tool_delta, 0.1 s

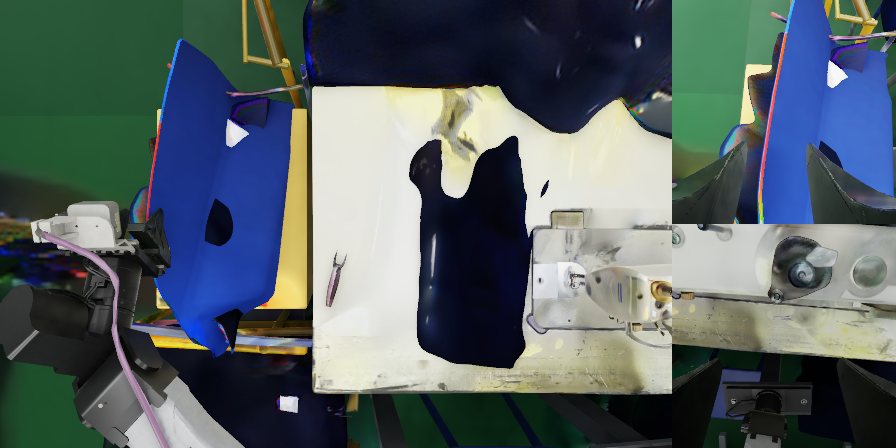R 597 506 -159, -6 90 44, 100 2 9, 87. L -273 597 14, -3 45 89, 100 5 1, 43. Camera 803, -1 100 0, 100 1 0

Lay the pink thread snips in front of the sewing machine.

R500500500 L448496524498491493501
